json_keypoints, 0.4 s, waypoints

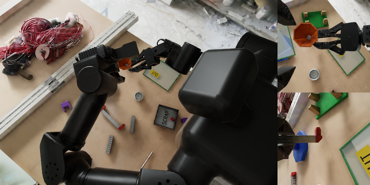R 402 -91 104, 51 57 -64, -80 59 -12, 18. L 400 -13 230, -1 -31 -95, -81 56 -18, 87. Camera 137 185 964, 17 -22 -96, -79 -62 0
{"right": {"points": [340.9, -159.0, 180.6, 417.7, -101.6, 105.9, 387.3, -79.4, 101.4]}, "left": {"points": [401.0, 24.1, 343.9, 357.2, 17.4, 220.2, 443.4, -42.9, 239.1]}}

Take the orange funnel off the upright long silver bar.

{"right": {"points": [340.2, -155.3, 179.9, 411.6, -95.1, 104.0, 395.8, -83.2, 101.1]}, "left": {"points": [411.2, -14.1, 351.5, 370.1, -12.4, 226.5, 456.3, -75.4, 244.1]}}
